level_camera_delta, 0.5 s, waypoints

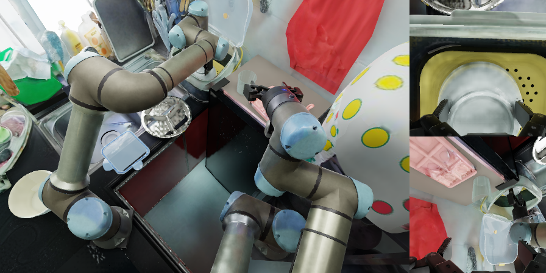R 188 528 466, 1 50 87, -100 -4 3, 88. L -16 852 849, 0 100 -1, -73 0 69, 87. Camera 970, 1 88 48, 100 -1 0

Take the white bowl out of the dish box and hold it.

R325513432510466548500 L500500500500500500461
